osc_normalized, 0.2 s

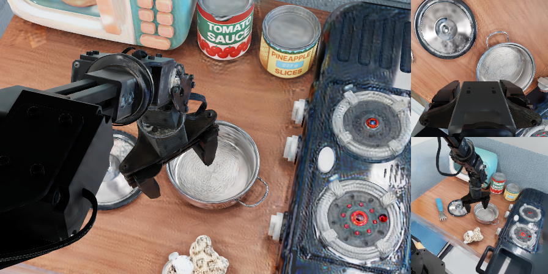R 279 3 75, 6 -6 -100, 78 -62 9, 51. Camera 5 -116 660, 47 15 -87, 31 -95 0

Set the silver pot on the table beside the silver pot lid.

done
